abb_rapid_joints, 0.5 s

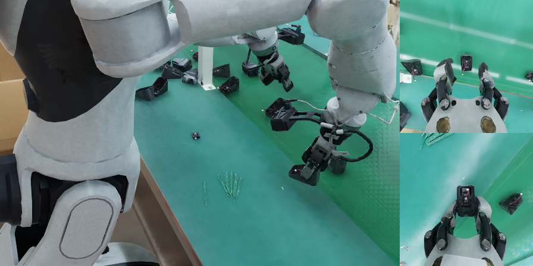R joints 23 -68 -63 -79 -57 -41 -19, 405 -171 69, -19 28 -94, 81 59 0, 37. L joints 51 -78 -57 -81 72 42 -75, 545 181 96, 48 12 -87, 23 -97 0, 56. Camera -146 -835 696, 33 77 -54, 92 -39 0
T_ROB_R: MoveAbsJ [22.5,-68.2,-63.0,-78.8,-57.4,-41.0,-19.3], vmax, fine, tool0;
T_ROB_R: g_MoveTo 37.1;
T_ROB_L: MoveAbsJ [50.6,-77.9,-57.0,-81.3,72.2,42.0,-74.7], vmax, fine, tool0;
T_ROB_L: g_MoveTo 55.5;

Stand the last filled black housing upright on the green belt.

T_ROB_R: MoveAbsJ [18.9,-67.2,-64.9,-65.2,-37.6,-44.8,-12.9], vmax, fine, tool0;
T_ROB_R: g_MoveTo 0.0;
T_ROB_L: g_MoveTo 56.1;
